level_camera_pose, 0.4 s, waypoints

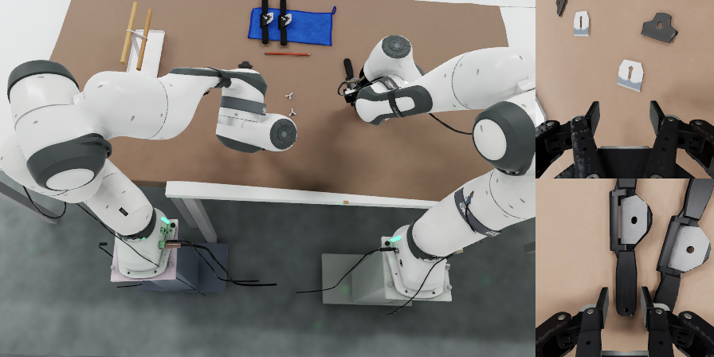R 304 1090 711, -3 98 19, 99 1 13, 38. L -58 1050 593, -29 81 51, 55 58 -61, 60. Camera 1114, 1 93 37, 100 -1 0
R576772428497598519599501513038 L485763398471581551555558439060

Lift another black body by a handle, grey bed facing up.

R576775430497598520599500513038
